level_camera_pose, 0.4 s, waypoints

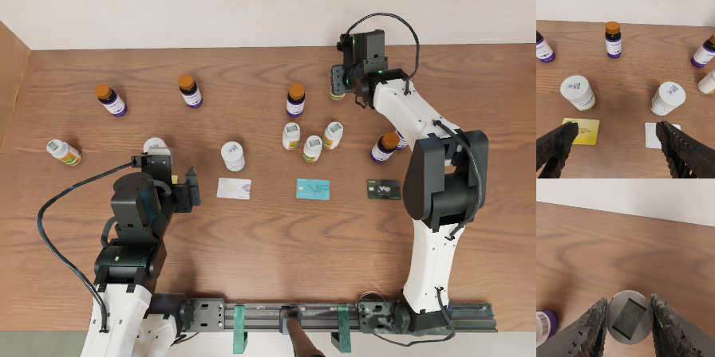R 186 700 535, -12 74 66, 98 1 18, 38. L -209 614 226, 1 58 81, 100 0 -1, 70. Camera 788, -2 94 33, 100 2 0
R546675384488574566598501518038 L448654306501558581600500499070

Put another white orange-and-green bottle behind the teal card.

R545654369479572566595500530000 L448653307501558581600500499070
